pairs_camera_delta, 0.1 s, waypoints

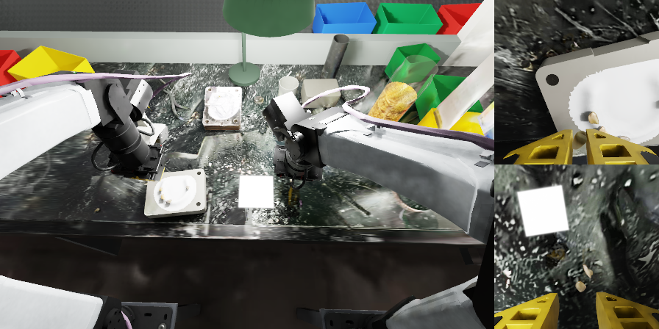R 113 13 570, 9 20 98, 99 11 -11, 25. L -216 27 528, 0 51 86, 99 9 -5, 8. Camera 559, -1 -49 -87

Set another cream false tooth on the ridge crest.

R: position x=+10 y=-7 z=+2 rotation rx=+2.0 ry=-1.1 rz=+0.7 grip=+1 | L: position x=+8 y=+0 z=+6 rotation rx=+0.4 ry=+0.2 rz=+0.9 grip=-7
